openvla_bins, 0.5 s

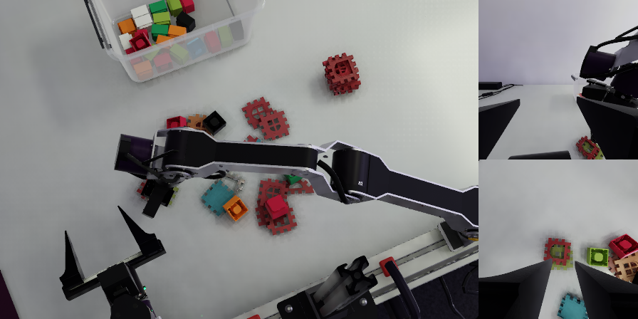R -136 34 1362, -22 16 96, 40 -88 24, 34. L -229 105 1202, -45 -84 31, 89 -43 14, 88. Camera 1381, 0 -27 -96

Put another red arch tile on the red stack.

122 132 131 128 104 49 99 128 128 128 128 128 128 255
